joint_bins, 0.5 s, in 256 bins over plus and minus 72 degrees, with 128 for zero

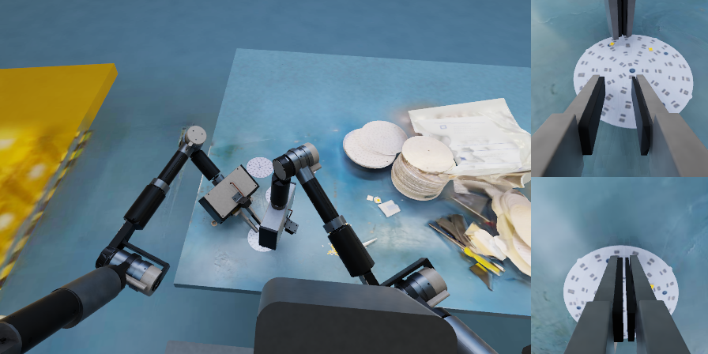R joints 152 -114 -116 -51 14 114 144, 480 44 23, -1 1 -100, -97 25 1, 1. L joints -133 -95 111 -56 -69 106 92, 517 96 17, -48 -69 -54, -82 57 0, 16. Camera -5 49 883, 63 3 -78, 8 -100 2

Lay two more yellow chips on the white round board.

130 131 129 123 130 134 127 54 128 128 128 128 128 128 128 49
